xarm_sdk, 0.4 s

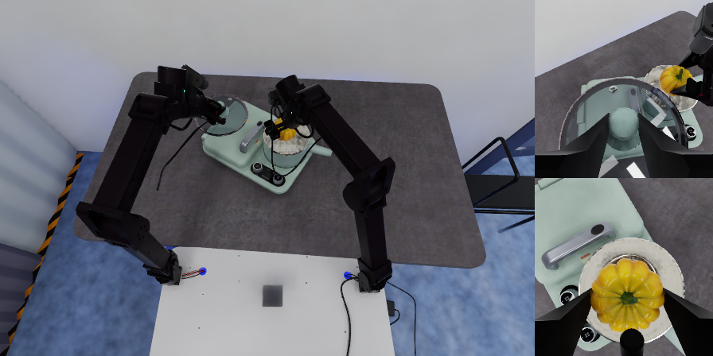R 442 -41 189, 37 20 -91, 49 -87 1, 78. L 421 153 309, 60 -48 -64, -62 -79 0, 30. Camera -124 -12 920, 46 3 -89, 3 -100 -1
right.set_servo_cartesian([442.4, -40.9, 189.3, 179.2, -24.9, 29.9])
right.set_gripper_position(755)
left.set_servo_cartesian([420.7, 153.2, 309.3, 179.7, -50.3, -37.8])
left.set_gripper_position(294)

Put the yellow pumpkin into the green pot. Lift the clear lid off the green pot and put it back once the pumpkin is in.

right.set_servo_cartesian([454.6, -41.2, 182.3, 179.6, -25.2, 29.9])
right.set_gripper_position(363)
left.set_servo_cartesian([420.7, 153.2, 309.3, 179.6, -50.2, -37.8])
left.set_gripper_position(0)
